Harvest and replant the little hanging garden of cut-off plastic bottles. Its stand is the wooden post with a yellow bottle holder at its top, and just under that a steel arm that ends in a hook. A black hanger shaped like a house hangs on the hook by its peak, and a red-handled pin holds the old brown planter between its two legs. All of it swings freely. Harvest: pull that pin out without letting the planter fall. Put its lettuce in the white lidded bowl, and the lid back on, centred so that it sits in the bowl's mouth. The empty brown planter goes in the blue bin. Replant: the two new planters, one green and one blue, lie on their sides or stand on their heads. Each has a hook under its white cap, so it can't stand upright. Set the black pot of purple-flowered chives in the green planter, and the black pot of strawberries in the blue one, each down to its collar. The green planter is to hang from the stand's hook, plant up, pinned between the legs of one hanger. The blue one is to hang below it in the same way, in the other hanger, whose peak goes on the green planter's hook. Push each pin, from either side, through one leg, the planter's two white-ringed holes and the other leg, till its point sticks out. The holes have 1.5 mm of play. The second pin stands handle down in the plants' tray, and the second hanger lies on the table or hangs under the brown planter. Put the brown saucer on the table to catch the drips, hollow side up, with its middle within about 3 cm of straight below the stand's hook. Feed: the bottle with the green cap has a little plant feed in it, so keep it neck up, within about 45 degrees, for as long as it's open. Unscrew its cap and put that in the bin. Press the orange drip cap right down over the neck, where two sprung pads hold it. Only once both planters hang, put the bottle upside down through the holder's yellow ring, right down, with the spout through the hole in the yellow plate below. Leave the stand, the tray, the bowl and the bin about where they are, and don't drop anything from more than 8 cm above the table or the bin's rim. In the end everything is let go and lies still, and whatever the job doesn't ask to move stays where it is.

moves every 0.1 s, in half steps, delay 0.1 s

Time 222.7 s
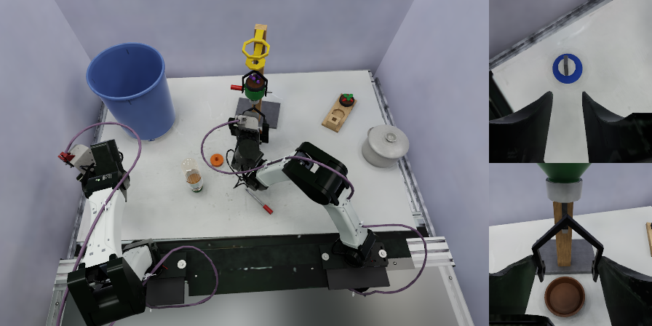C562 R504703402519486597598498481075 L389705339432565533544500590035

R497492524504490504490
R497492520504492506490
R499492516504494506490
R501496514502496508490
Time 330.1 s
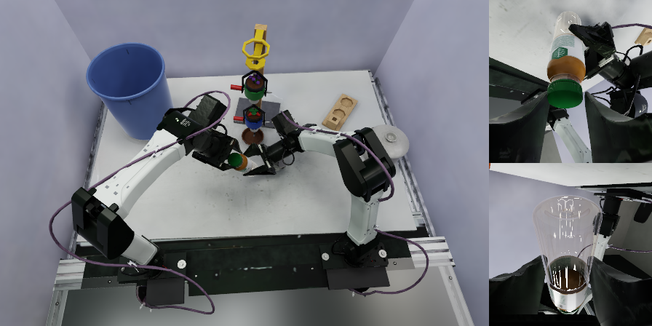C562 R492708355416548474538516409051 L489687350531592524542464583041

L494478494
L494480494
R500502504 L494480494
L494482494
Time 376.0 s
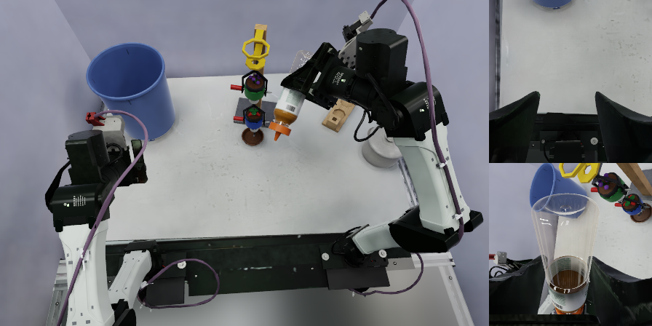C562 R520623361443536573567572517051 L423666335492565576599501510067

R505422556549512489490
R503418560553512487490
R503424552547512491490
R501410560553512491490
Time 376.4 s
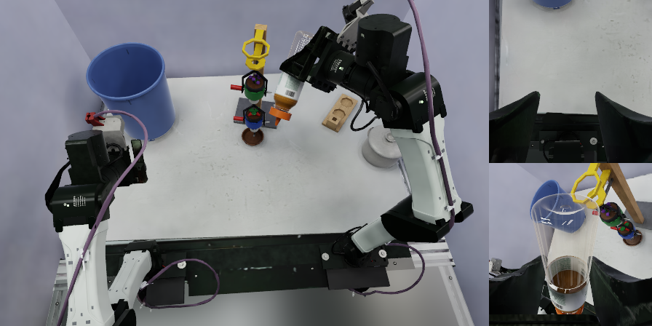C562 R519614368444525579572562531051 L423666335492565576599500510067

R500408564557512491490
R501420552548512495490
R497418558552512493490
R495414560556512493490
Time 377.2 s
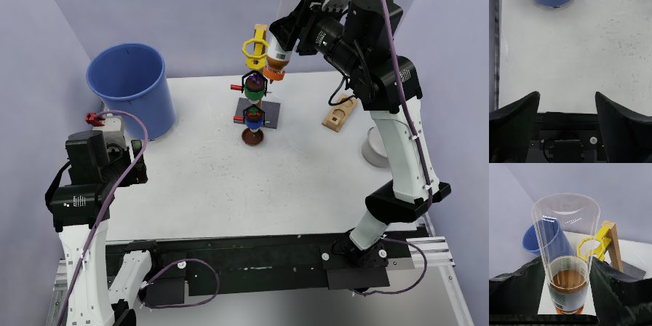C562 R513601385444497583577534553051 L423666335492565575599500510067

R468430576571512492490
R464440576571510492490
R477450555554510497490
R480452541552508499490
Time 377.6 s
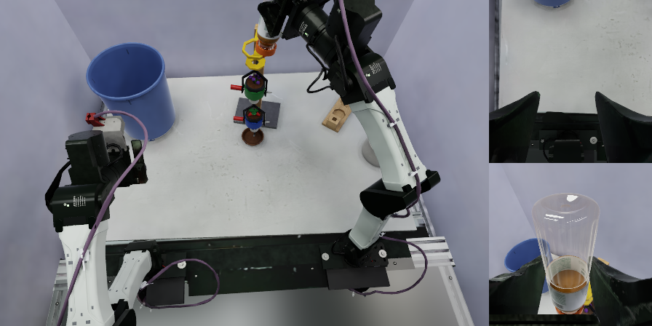C562 R507599398444481580580514559051 L423666335492565575599500510067

R482450531550508501490
R491450520542508504490
R495464516530508504490
R497480510518506505490
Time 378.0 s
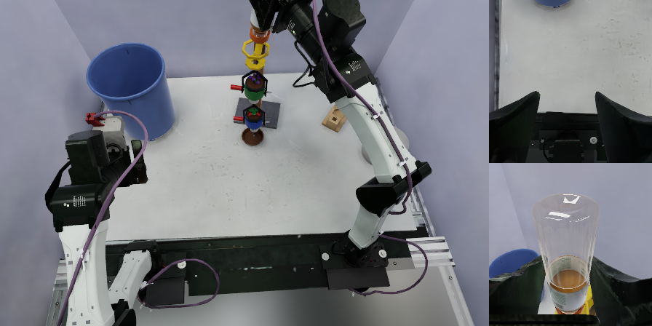C562 R504596402443471577580503560051 L423666335492565575599500510067

R502494508510506503490
R500504508504506502490
R502506508502508502490
R502506508500508502490
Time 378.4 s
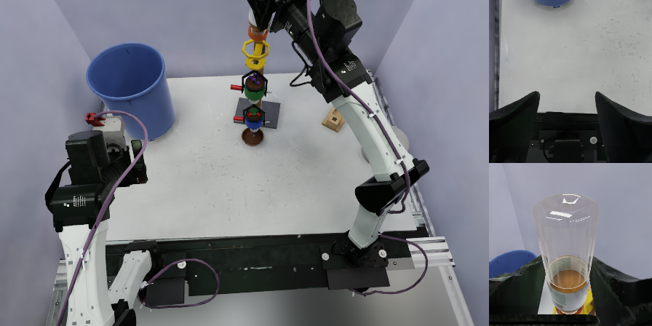C562 R503597403442470576580500561051 L423666335492565575599500510067

R501510510498508500490
R501516512498506500490
R501518512496506500490
R501512510498508500490
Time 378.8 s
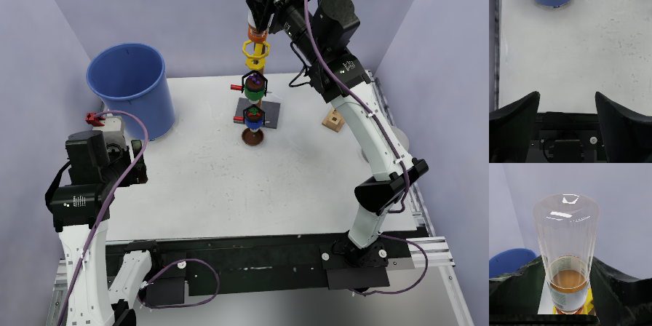C562 R502598403442471576579500561051 L423666335492565575599500510067

R502508506498508502490
R504506508500508502490
R506502506500508502490
R506500506502508502490
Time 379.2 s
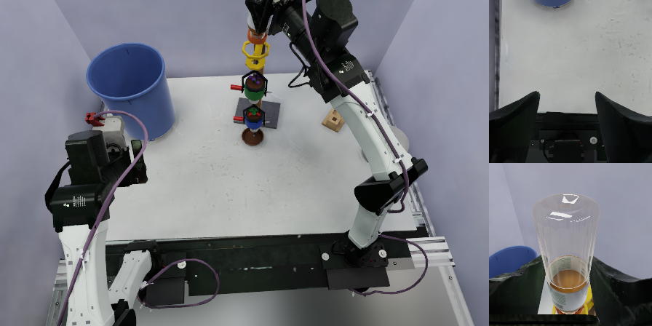C562 R502600403442473576579500561051 L423666335492565575599500510067

R506500506502506502490
R506500506502506504490
R506498506502506504490
R508490502504506504490
R506482496504504504490
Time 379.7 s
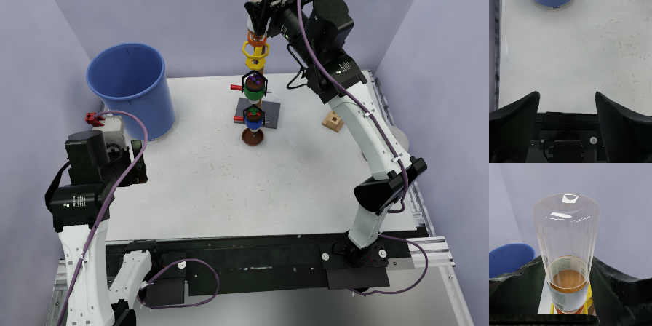C562 R502602405443474578581500559051 L423666335492565575599500510067

R504482494504502504490
R504486494
R502488494
R502488494
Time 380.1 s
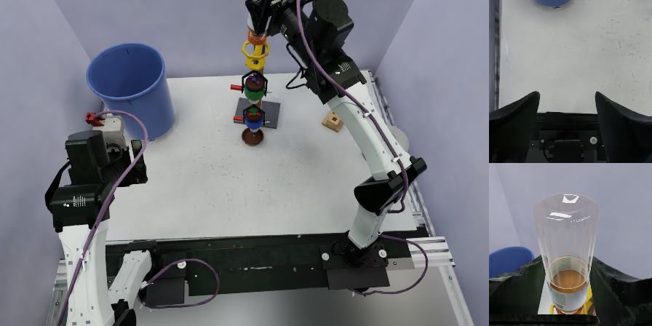C562 R502601405444473579582501558051 L423666335492565575599500510067

R502490494
R502490494
R502490494
R502490494
R502494496
hold
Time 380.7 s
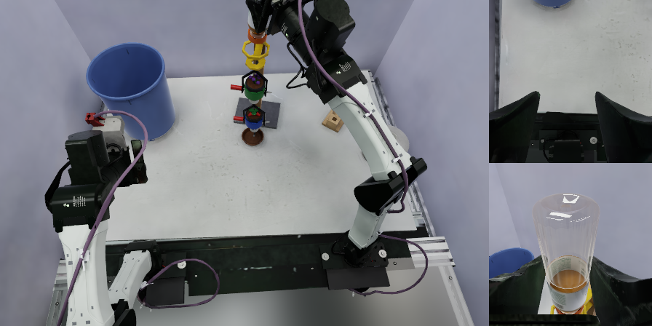C562 R502600405445472578582501558051 L423666335492565575599500510067

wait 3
R496514502496500498490
R494526506492500496490
R491536510490500493490
R489548513486500491490
R489556515485500489490
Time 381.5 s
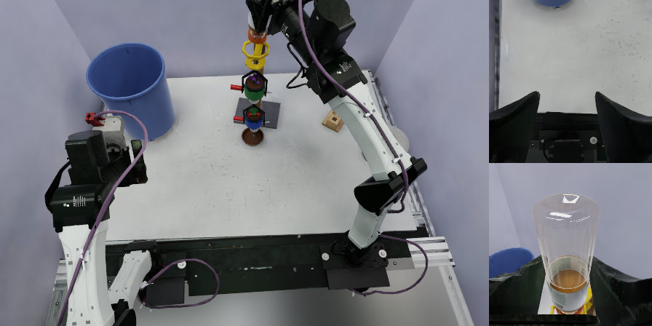C562 R502600405445473579582501558051 L423666335492565575599500510067

R487566517485500489490
R487572519485500489490
R485578521485500489490
R489572515486500491490
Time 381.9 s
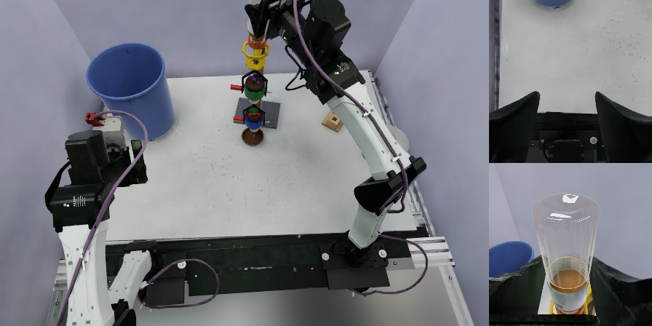C562 R502606406444478580582501558051 L423666335492565575599500510067

R494558508492500494490
R498546504
R502526498
R505502490506500504490
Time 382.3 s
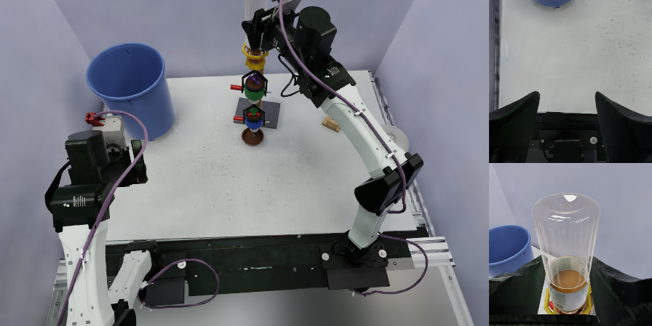C562 R500618408443487581582501558051 L423666335492565575599500510067

R507498490506500504490
R504502492506500504490
R504504494506500504490
R504504494
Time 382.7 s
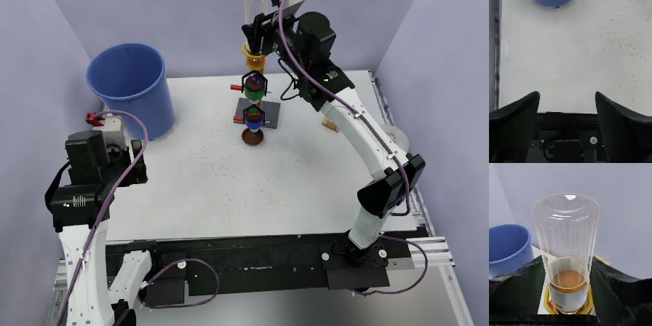C562 R500619408443485581582501558051 L423666335492565575599500510067

R504504494
R502502496
R502498494
R502498494
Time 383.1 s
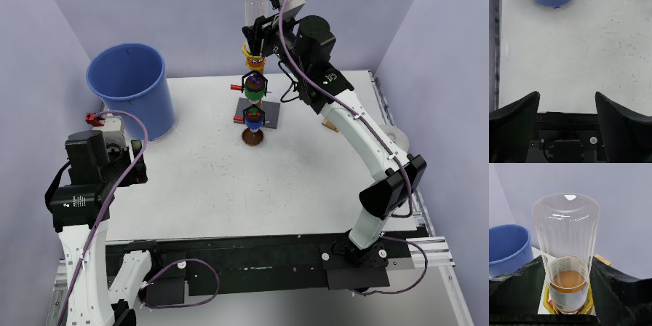C562 R500620408443485581582501558051 L423666335492565575599500510067

R502498496
R502496496
R502496496
R502498496
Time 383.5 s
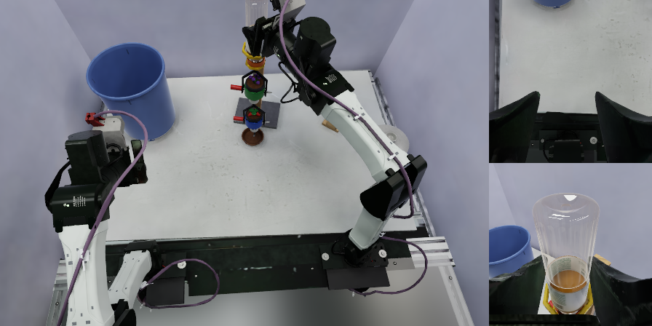C562 R500620408443484581582501558051 L423666335492565575599500510067

R502498498
hold
hold
hold
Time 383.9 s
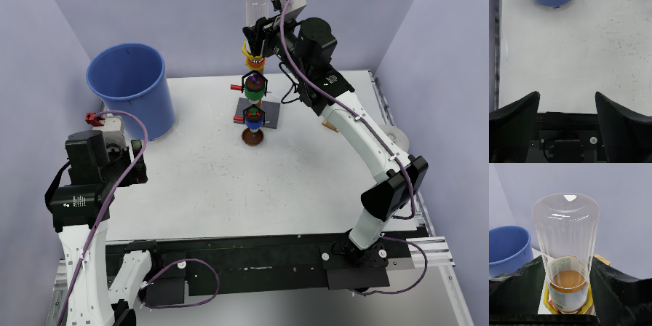C562 R500620407443483580582501558051 L423666335492565575599500510067

hold
R500500500498500500525
R500500500498500500525
R500500500498500500524
hold
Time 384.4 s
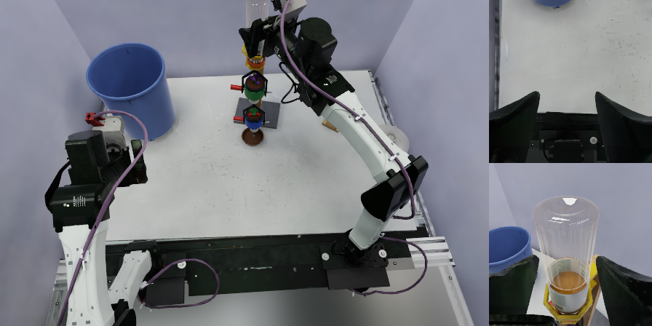C562 R500620407443483580582501558075 L423666335492565575599500510067

hold
hold
R513506481
R526512461
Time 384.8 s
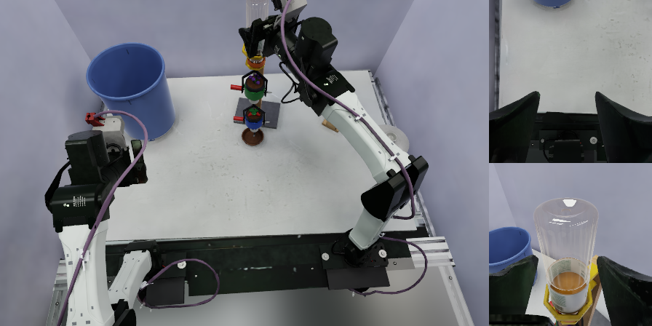C562 R501619407443482580582501558075 L423666335492565575599500510067

R535518450
R533520450
R524520463
R509532484
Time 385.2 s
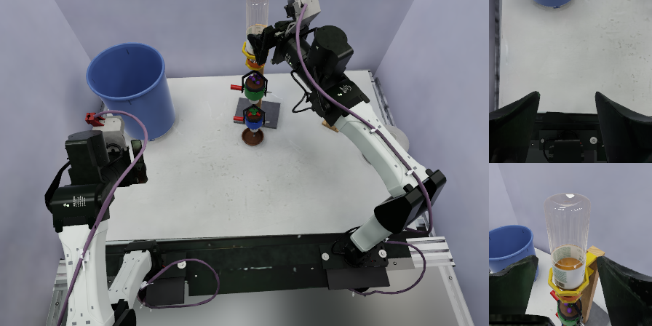C562 R506617398443481580581501558075 L423666335492565575599500510067

R504542494494500496500
R502544498492500496500
R502542496492500496500
R504532492494500496500
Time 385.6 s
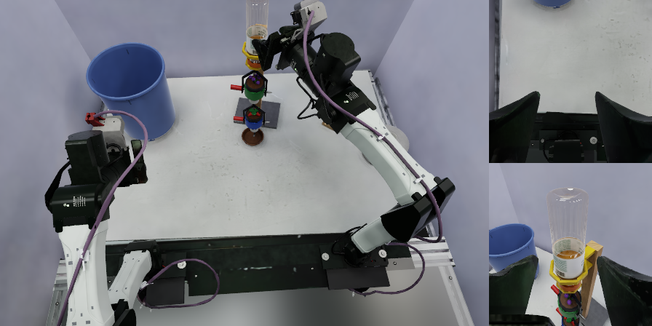C562 R508618395443481580581501558075 L423666335492565575599500510067

R507530490
R507534490
R504538492494500496500
R500538500494500496500
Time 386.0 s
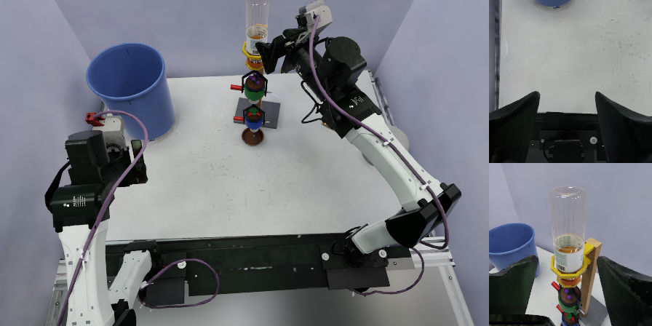C562 R511617392443481580581501558075 L423666335492565575599500510067

R496536506494500496500
R493532510494500496500
R491534510494500496500
R491534512494500496500
R491534510494500496500
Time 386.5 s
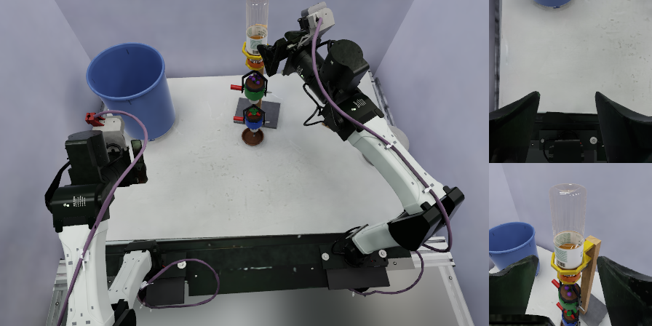C562 R511618391443481580581501558075 L423666335492565575599500510067

R493532510494500496500
R494522508
R496512508
R496508506
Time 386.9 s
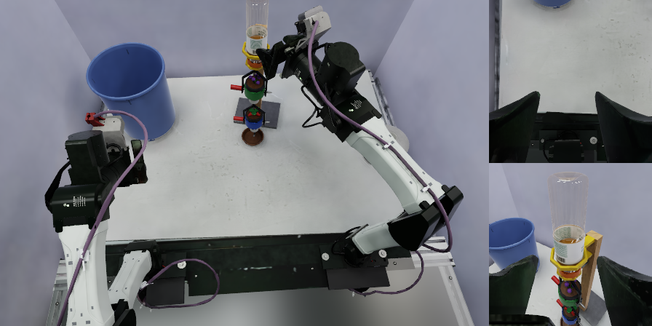C562 R511621392443483580581501558075 L423666335492565575599500510067

R498508506
R498508506
R498508506
R498508506
R498506504
R498504502
hold
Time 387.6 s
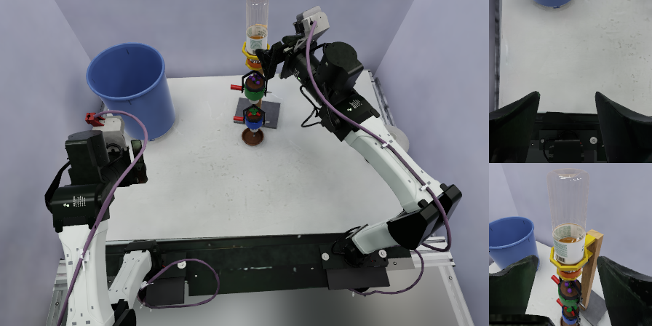C562 R510622392443484580581501558075 L423666335492565575599500510067

hold
hold
hold
hold
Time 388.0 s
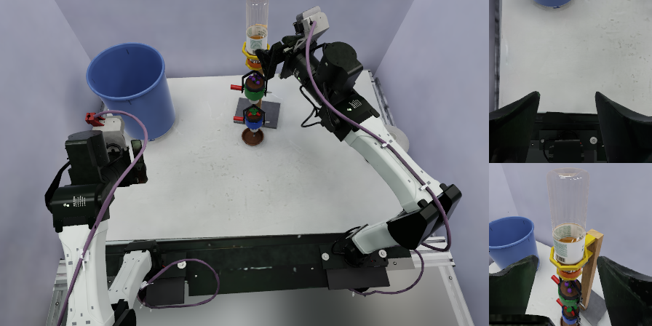C562 R510622393443484580581501558075 L423666335492565575599500510067

hold
hold
hold
hold
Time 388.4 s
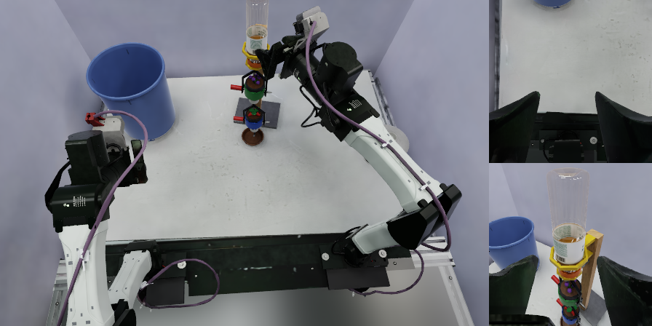C562 R510622393443484580581501558075 L423666335492565575599500510067

hold
hold
hold
hold
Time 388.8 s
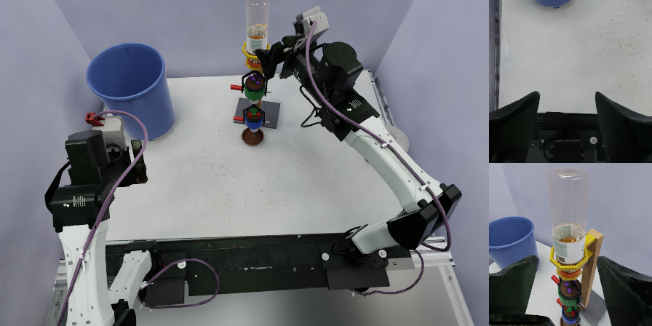C562 R510622393443484580581501558075 L423666335492565575599500510067

done
